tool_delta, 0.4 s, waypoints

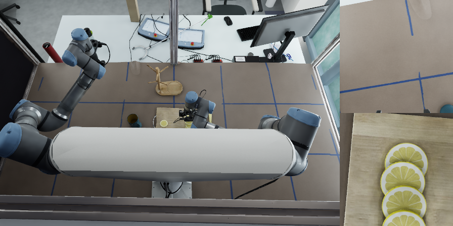R 111 1481 650, 0 100 -1, -100 -1 -3, 76. L -491 1142 843, -1 100 0, 98 1 -18, 60. Camera 1516, -2 91 42, 100 2 0

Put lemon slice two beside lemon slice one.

R500497507500500500499 L500500500500500500501
